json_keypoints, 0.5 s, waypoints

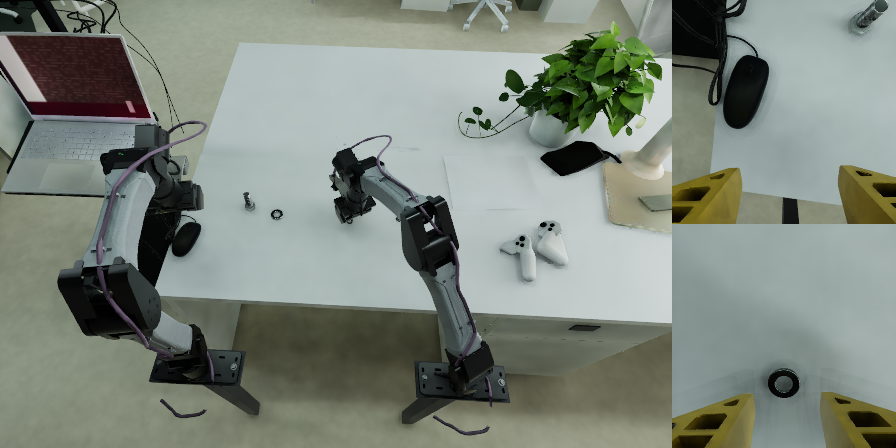R 442 -38 34, 16 9 -98, 52 -85 0, 33. L 314 363 224, 32 6 -94, 17 -99 0, 50. Camera -186 -18 935, 55 2 -83, 5 -100 1
{"right": {"points": [423.1, -49.5, 151.7, 428.4, -15.5, 33.7, 456.1, -60.7, 33.8]}, "left": {"points": [275.4, 355.8, 337.4, 320.0, 328.1, 223.9, 308.2, 397.3, 224.1]}}

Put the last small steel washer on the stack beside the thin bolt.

{"right": {"points": [423.4, -45.3, 130.9, 425.8, -12.7, 12.3, 453.9, -58.6, 12.5]}, "left": {"points": [275.2, 355.8, 337.7, 319.9, 327.9, 224.2, 308.0, 397.5, 224.4]}}
